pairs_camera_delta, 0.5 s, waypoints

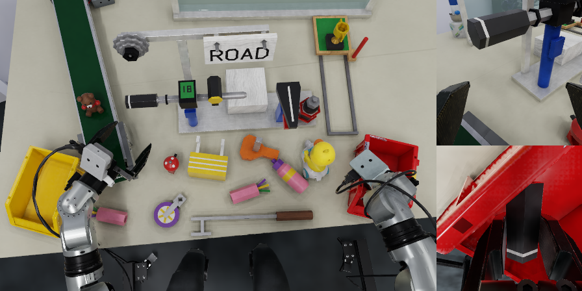R 348 100 795, 13 9 99, 78 -63 -4, 26. L -179 -18 734, 53 -77 36, 84 54 -10, 82. Camera 821, 0 -28 -96

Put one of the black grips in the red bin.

R: position x=+1 y=+1 z=+1 rotation rx=-0.1 ry=+0.1 rz=-0.1 grip=+13 | L: position x=+0 y=+0 z=+0
